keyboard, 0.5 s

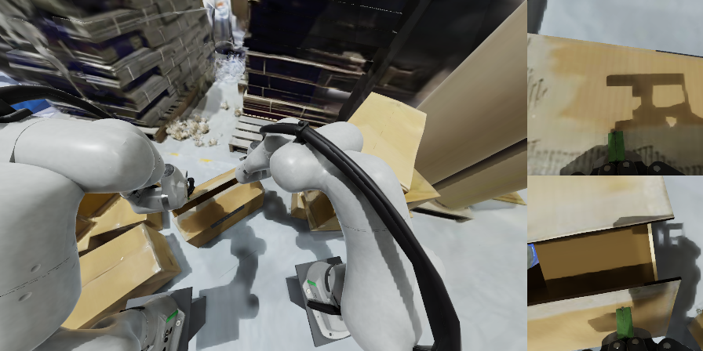R 8 827 517, -3 100 6, 81 -2 59, 0. L -369 828 376, -10 99 12, 62 -3 78, 0. Camera 1163, 8 82 56, 100 -9 0

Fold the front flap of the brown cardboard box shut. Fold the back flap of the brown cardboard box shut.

R> a6 f34 w9 L> d8 f35 s10 x1
